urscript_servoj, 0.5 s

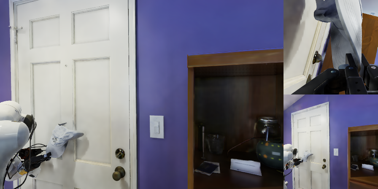R joints 56 76 15 -76 -74 36 -43, 376 301 -480, 34 -82 47, -94 -23 26, 10. Camera -161 -715 -100, 84 54 -2, 54 -84 -1
servoj([0.9713, 1.3250, 0.2550, -1.3202, -1.2946, 0.6363, -0.7439])
rq_move(225)

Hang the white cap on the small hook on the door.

servoj([0.9729, 1.3193, 0.2541, -1.3282, -1.2905, 0.6408, -0.7416])
rq_move(109)
